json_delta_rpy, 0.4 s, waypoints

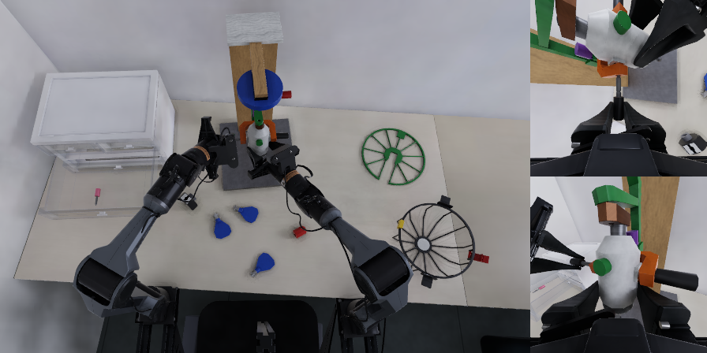R 421 21 253, 75 62 -20, 60 -78 -17, 58. L 416 128 283, 70 -23 -67, -71 -11 -70, 16. Camera -6 -3 1088, 37 0 -93, 6 -100 2

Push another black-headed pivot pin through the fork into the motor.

{"right": {"position": {"x": 0.0, "y": -0.2, "z": 2.2}, "rotation": {"roll": -0.1, "pitch": 0.4, "yaw": -0.1}, "grip": 0.54}, "left": {"position": {"x": 4.1, "y": -12.1, "z": -1.2}, "rotation": {"roll": -1.4, "pitch": -0.5, "yaw": -0.5}, "grip": 0.11}}
